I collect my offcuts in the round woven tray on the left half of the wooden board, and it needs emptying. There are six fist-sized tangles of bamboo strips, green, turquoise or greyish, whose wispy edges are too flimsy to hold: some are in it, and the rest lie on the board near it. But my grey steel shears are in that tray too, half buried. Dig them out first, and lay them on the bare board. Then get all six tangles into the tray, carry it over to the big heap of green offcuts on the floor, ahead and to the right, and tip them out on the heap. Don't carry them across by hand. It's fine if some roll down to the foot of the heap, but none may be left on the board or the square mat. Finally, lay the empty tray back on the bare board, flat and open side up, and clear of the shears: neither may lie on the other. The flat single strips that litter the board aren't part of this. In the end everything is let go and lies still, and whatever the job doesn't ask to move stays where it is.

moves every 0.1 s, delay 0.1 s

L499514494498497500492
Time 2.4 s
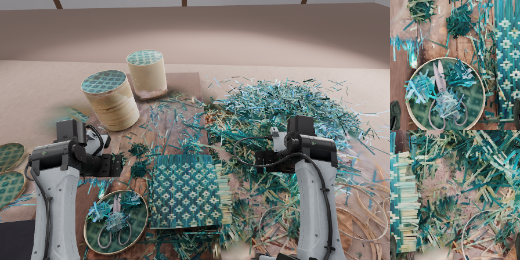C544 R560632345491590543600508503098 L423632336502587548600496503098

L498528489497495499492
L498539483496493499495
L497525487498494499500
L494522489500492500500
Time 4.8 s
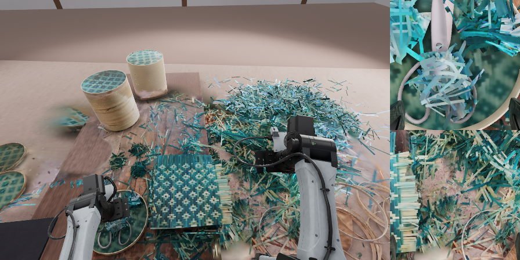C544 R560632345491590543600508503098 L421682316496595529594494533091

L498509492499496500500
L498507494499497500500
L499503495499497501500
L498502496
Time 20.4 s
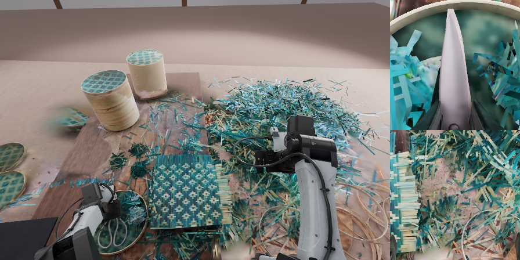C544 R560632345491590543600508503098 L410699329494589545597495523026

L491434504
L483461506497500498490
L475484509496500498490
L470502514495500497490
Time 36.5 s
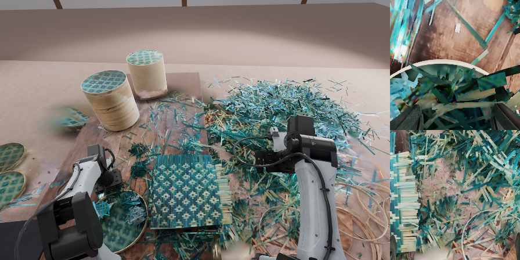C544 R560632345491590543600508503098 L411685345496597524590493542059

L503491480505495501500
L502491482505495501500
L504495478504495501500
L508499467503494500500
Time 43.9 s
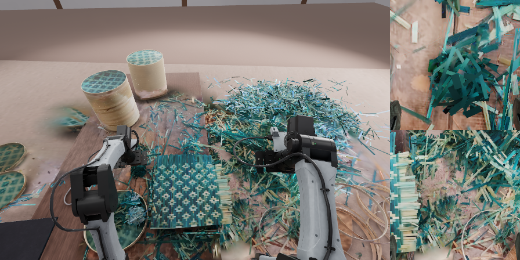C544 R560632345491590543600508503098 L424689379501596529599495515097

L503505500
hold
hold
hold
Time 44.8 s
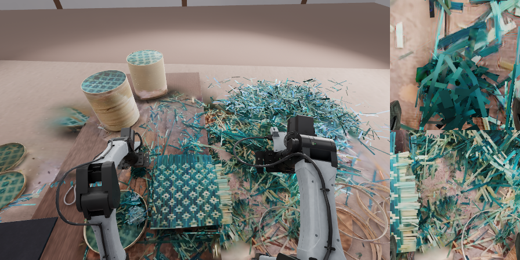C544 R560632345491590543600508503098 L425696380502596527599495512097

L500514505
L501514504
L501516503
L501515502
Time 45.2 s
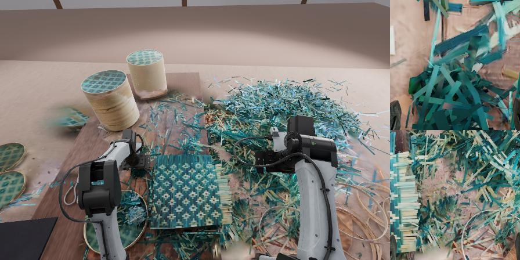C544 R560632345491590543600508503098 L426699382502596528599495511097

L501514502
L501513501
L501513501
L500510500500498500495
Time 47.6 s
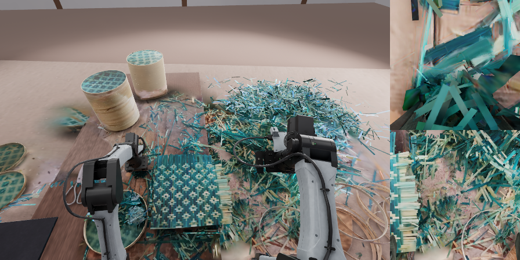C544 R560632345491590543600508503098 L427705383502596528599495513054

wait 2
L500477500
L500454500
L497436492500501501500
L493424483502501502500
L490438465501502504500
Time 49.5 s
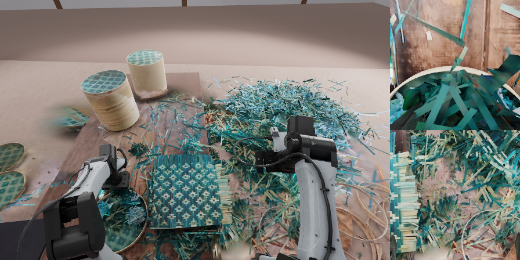C544 R560632345491590543600508503098 L415686348494597524600504509055

L484488473504503507500
L481491462503503507500
L485489472503502507500
L485489474503503507500
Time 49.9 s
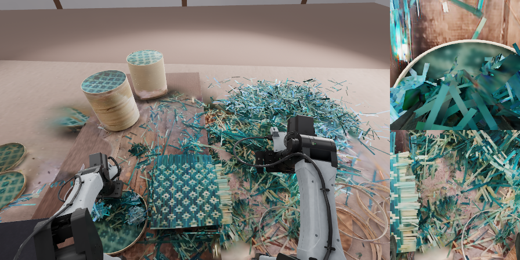C544 R560632345491590543600508503098 L410686338490596525599508508055

L485490471503504507500
L482493460502503507500
L487491471502503506500
L488492473502505506500
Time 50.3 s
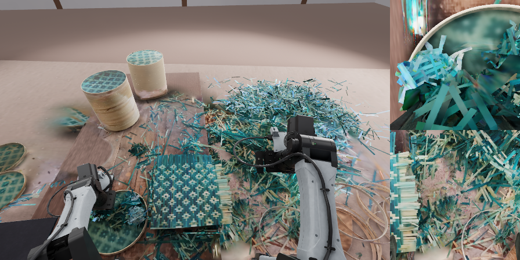C544 R560632345491590543600508503098 L406685329486596526599512507055

L488495470501505506500
L485497459501504506500
L490494472502505505500
L493505480502506504500
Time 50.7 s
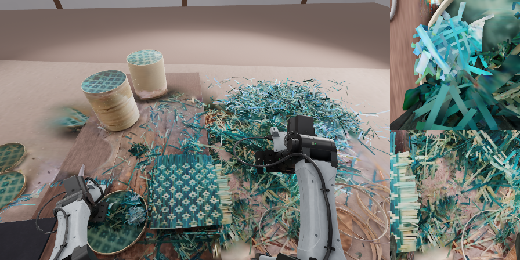C544 R560632345491590543600508503098 L400685316480595526598518507055

L496516484502506503500
L496523483502505502500
L495511491504504503500
L494505503506504505500
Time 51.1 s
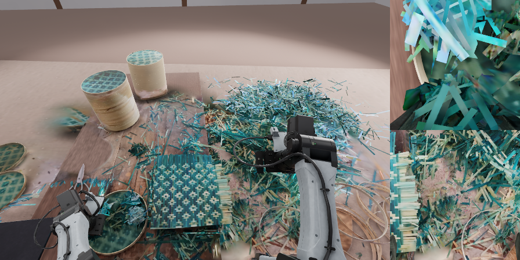C544 R560632345491590543600508503098 L398692308481596523598518504056

L495505509506504505500
L497508507505503503500
L498508507504502502500
L498506507504501502500
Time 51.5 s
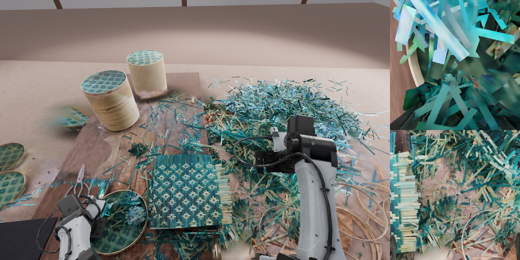C544 R560632345491590543600508503098 L398696308480595525598520502056

L498505506504501502500
L498505505504501502500
L498505505504501502500
L498505505504501501500
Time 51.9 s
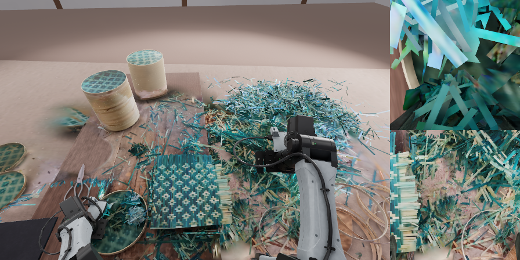C544 R560632345491590543600508503098 L397699308479594525598521502056

L499502506504501501500
L498499506503501501500
L499497505503501501500
L499497504503501501500
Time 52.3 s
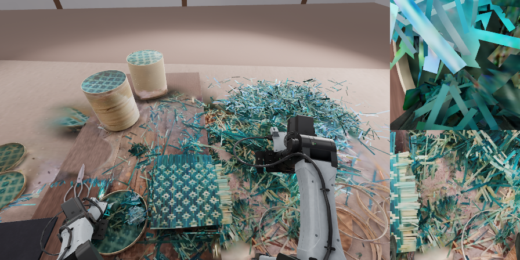C544 R560632345491590543600508503098 L397701309479594526598521502056

L499496504503501501500
L500496504503501501500
L500497503
L500497503
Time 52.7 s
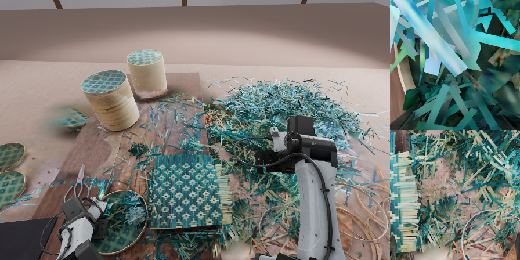C544 R560632345491590543600508503098 L397701309479594527598521502056

L500498502
hold
hold
hold
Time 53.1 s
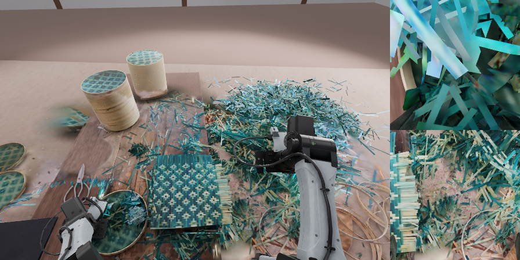C544 R560632345491590543600508503098 L397700310479593529598522502056

hold
L500500500500500500516
L500500499500500500516
L500500499500500500511
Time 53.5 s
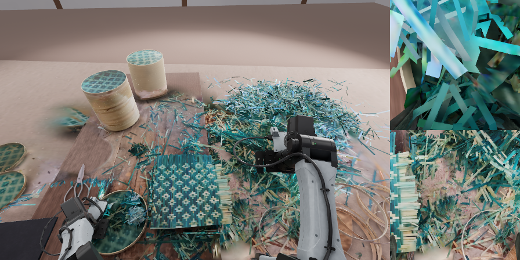C544 R560632345491590543600508503098 L397700310479593529598522502065

hold
hold
hold
L506478494
L511455488
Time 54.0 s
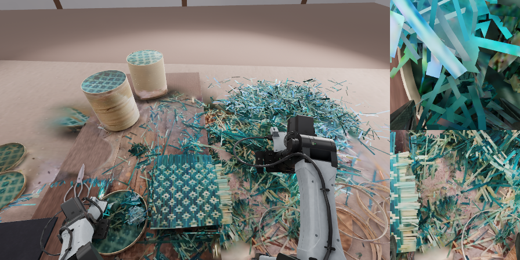C544 R560632345491590543600508503098 L397700310479593529598522502071

L517446503501499499527
L521451520501499496527
L523478530498498492514
L518496532496495491500
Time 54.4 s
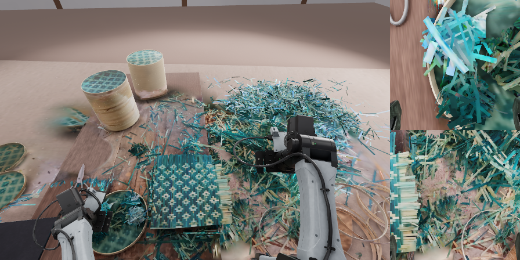C544 R560632345491590543600508503098 L401683315477590536597524500097

L510503534497493493500
L504500526498493497500
L500494532502493499500
L499493539503493500500
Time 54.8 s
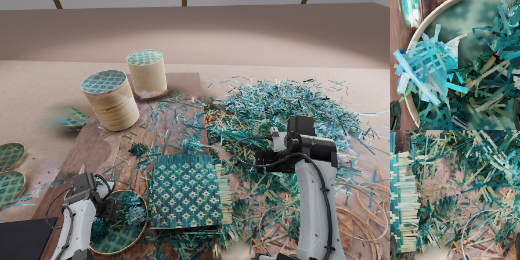C544 R560632345491590543600508503098 L407685324486594531599515500098

L500494547503494499500
L499494538503495500500
L498494538504495500500
L499494540504495500500
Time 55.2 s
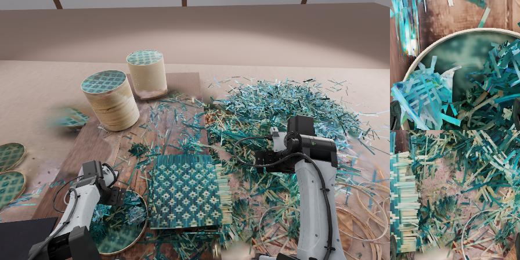C544 R560632345491590543600508503098 L409685335488594532599512503098

L501495549504496499500
L501496540503496500500
L501496539503496500500
L502497540503496499500
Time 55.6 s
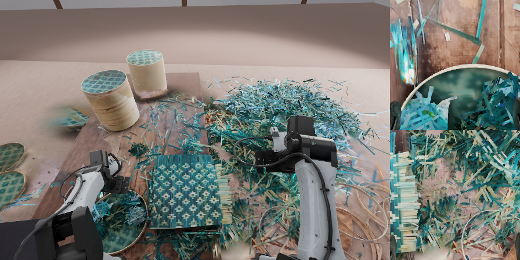C544 R560632345491590543600508503098 L410685346490593534599509504098

L503497548503496499500
L503498539502496499500
L504498539503496499500
L504498540503496498500
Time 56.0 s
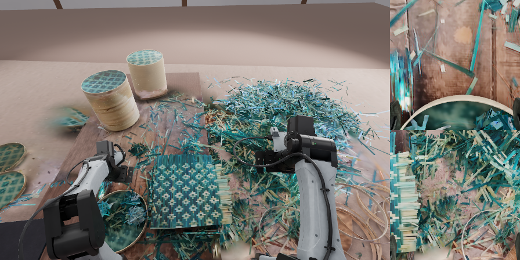C544 R560632345491590543600508503098 L412684359491593537600507506098

L506499547503497498500
L506500537501497498500
L507501536501497498500
L507502537500497497500
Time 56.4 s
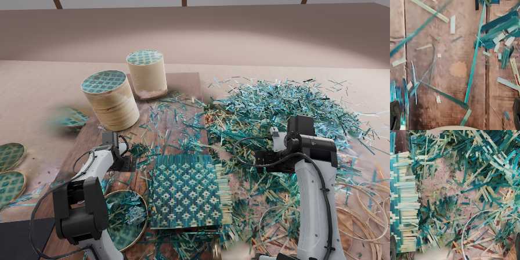C544 R560632345491590543600508503098 L413684372492591540600505508098

L508503544501497497500
L508504533500498497500
L510507531499498497500
L510509533499498496500
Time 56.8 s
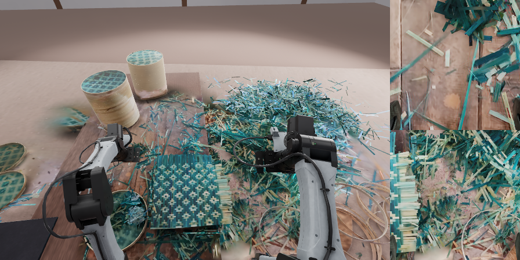C544 R560632345491590543600508503098 L414684384494590542599503510098

L510510541500498496500
L510511532499498496500
L510514525498498497500
L509514520498498497500
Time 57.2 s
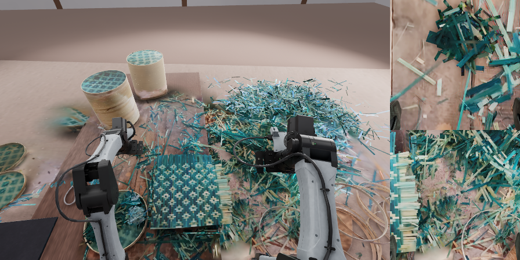C544 R560632345491590543600508503098 L416685396496590544599499511098

L509514520499498497500
L509514518499498498500
L508513515
L508512513
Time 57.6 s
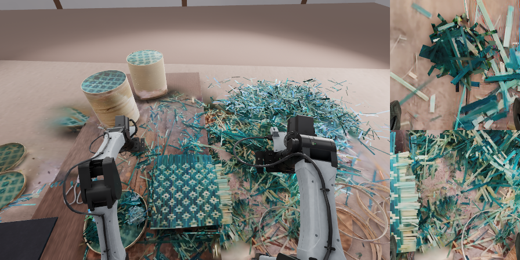C544 R560632345491590543600508503098 L417687401497589545599497512098

L507511511498499498500
L507511510
L507511510
L507512509
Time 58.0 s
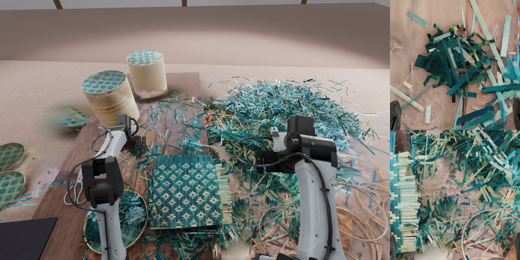C544 R560632345491590543600508503098 L418688405498589546599496512098

L507512507
L507511504
L506509502
L506508502
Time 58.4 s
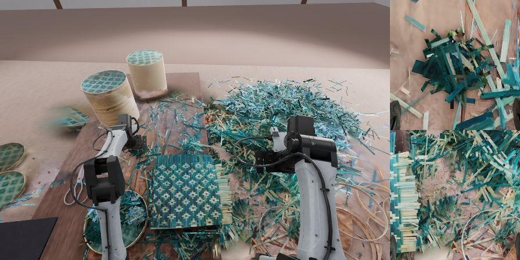C544 R560632345491590543600508503098 L418689407498589545599496513098

L506508502
L506508502
L505509501
L503506500
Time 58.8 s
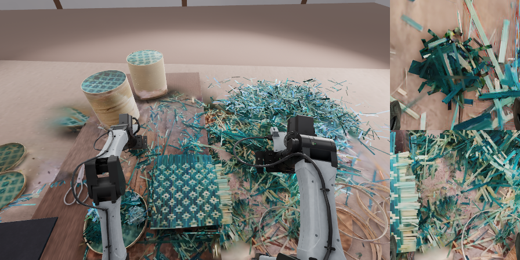C544 R560632345491590543600508503098 L419690407499590544599495513098

hold
L498498500
L498498501
L499498501
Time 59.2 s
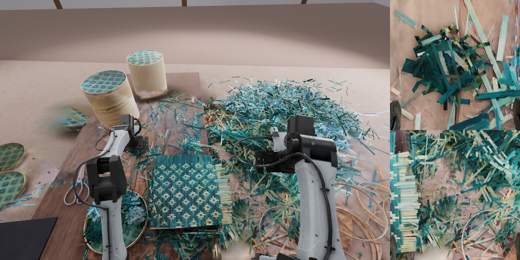C544 R560632345491590543600508503098 L420692407499590543599495513098

hold
hold
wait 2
L496509508
L492516517
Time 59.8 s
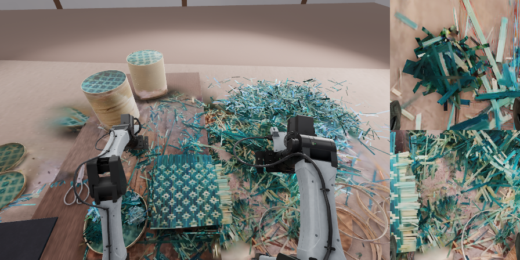C544 R560632345491590543600508503098 L420691407499590544599495513098

L492516515
L494521510
L497520505
L497517508
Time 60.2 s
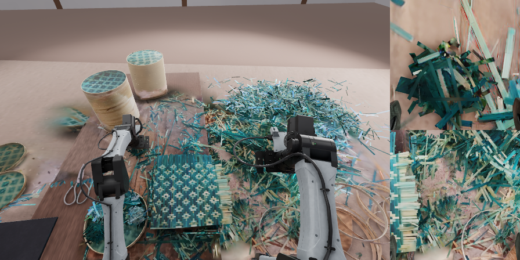C544 R560632345491590543600508503098 L419697412499590544599495513098

L497512506
L497510506
L497508507
L496507508
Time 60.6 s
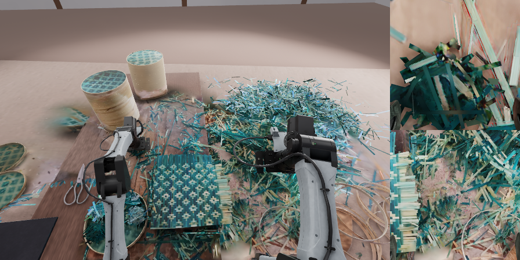C544 R560632345491590543600508503098 L419701414499591542599495513098

L496509507
L496509507
L497508507
L497507508
